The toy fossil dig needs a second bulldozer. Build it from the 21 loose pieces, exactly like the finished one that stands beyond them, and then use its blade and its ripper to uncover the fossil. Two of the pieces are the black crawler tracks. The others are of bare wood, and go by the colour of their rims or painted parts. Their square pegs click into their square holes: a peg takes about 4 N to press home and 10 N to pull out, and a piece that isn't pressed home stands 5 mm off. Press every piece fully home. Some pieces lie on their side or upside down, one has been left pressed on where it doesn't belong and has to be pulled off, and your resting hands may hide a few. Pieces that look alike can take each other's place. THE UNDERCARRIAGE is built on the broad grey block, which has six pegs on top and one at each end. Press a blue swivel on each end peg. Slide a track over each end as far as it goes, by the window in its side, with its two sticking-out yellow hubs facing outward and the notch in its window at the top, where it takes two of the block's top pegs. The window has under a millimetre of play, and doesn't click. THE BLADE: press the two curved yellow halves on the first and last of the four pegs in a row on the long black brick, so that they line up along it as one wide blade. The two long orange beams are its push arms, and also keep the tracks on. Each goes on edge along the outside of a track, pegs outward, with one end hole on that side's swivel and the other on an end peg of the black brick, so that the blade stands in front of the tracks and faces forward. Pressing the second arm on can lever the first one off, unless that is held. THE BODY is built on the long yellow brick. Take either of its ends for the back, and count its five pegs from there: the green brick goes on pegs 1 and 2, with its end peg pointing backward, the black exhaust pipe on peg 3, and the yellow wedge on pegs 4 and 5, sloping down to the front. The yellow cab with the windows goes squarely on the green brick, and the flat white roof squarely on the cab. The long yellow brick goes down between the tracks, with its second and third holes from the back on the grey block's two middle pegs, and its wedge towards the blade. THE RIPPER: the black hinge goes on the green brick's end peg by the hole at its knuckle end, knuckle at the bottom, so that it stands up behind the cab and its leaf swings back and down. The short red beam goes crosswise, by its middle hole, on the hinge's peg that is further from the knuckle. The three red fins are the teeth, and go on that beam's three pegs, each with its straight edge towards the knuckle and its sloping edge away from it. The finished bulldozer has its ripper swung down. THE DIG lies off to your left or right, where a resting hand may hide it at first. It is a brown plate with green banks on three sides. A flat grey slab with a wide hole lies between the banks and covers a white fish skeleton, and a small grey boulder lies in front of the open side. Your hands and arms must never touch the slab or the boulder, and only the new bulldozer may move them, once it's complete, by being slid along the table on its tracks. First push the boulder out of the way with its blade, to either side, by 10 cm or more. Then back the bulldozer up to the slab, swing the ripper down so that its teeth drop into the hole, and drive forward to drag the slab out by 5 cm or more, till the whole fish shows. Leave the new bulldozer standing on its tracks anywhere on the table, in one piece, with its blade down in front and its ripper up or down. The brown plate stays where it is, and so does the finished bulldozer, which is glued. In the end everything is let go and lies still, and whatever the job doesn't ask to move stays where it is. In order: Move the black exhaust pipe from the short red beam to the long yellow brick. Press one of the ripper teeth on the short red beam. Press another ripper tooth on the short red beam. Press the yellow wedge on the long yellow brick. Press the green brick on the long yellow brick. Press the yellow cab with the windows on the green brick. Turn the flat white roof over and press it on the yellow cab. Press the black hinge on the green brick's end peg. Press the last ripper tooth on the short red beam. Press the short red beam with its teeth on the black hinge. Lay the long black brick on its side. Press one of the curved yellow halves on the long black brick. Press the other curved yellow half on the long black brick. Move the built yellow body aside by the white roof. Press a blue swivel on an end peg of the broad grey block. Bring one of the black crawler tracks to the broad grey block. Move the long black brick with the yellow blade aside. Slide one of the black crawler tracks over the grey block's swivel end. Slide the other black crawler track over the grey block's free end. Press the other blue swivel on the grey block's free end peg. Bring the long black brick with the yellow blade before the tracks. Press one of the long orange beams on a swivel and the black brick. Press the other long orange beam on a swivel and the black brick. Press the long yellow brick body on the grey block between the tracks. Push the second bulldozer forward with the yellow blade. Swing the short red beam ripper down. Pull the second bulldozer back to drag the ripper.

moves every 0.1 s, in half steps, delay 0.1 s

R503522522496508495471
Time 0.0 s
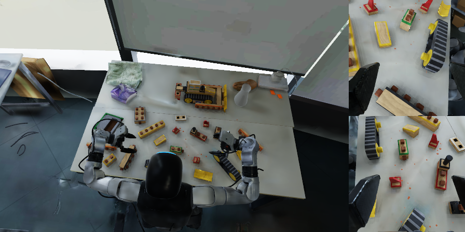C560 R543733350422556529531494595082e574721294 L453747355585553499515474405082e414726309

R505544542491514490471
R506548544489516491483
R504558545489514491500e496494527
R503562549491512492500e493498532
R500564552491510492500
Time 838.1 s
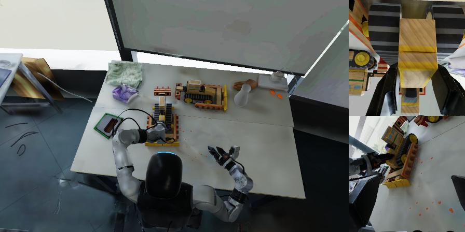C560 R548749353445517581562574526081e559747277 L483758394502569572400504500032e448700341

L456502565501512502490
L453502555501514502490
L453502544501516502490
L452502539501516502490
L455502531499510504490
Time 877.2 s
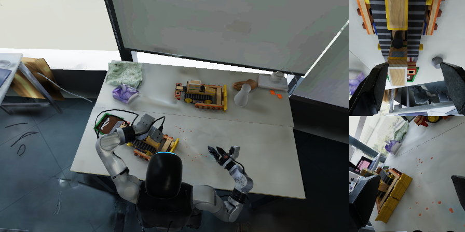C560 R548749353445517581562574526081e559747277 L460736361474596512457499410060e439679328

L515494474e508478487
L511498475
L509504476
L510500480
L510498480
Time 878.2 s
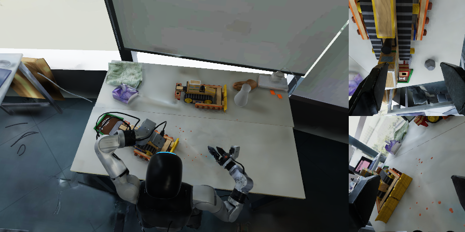C560 R548749353445517581562574526081e559747277 L462734355474596511458499409060e439676325

L508500498
L508500498
L508500498
L508500498
L508500498
L506500498
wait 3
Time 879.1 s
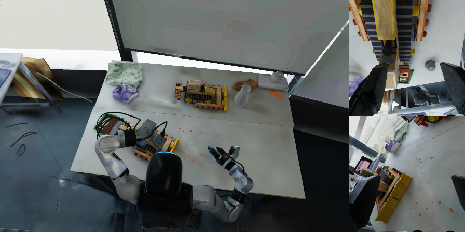C560 R548749353445517581562574526081e559747277 L463734354475596511457499410060e440675325

hold
hold
hold
hold
hold
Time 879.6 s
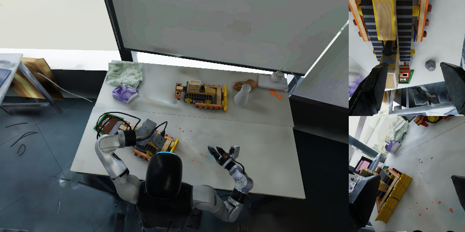C560 R548749353445517581562574526081e559747277 L463734354475596511456499410060e440675325

hold
hold
hold
hold
hold
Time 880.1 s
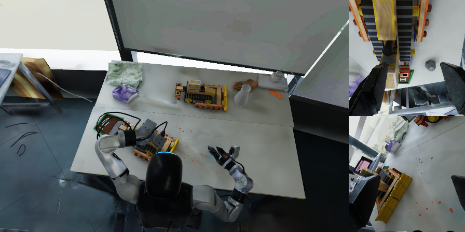C560 R548749353445517581562574526081e559747277 L463734354475596511456499410060e440675325

hold
hold
hold
hold
hold
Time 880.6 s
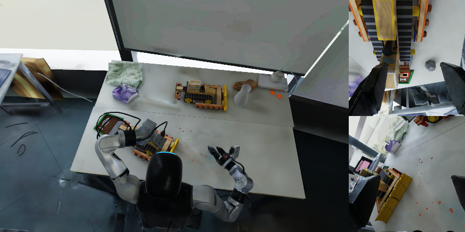C560 R548749353445517581562574526081e559747277 L463734354475596511456499410060e440675325

done
